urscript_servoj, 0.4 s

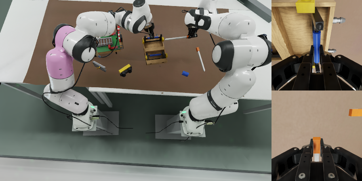R joints 6 11 -4 -119 3 130 81, 578 -368 58, 1 0 -100, -98 -19 -1, 16. L joints -27 27 -20 -100 -3 142 -138, 540 -84 75, 7 -33 -94, 98 19 1, 13. Camera -195 18 1042, 30 1 -95, 5 -100 1
servoj([0.1119, 0.1993, -0.0688, -2.0693, 0.0452, 2.2724, 1.4183]) # right
rq_move(208) # right
servoj([-0.4658, 0.4666, -0.3476, -1.7372, -0.0587, 2.4721, -2.4077]) # left
rq_move(217) # left

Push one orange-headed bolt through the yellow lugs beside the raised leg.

servoj([0.1192, 0.2089, -0.0640, -2.0504, 0.0347, 2.2546, 1.4378]) # right
rq_move(254) # right
servoj([-0.4656, 0.4634, -0.3509, -1.7483, -0.0636, 2.4785, -2.4079]) # left
rq_move(254) # left
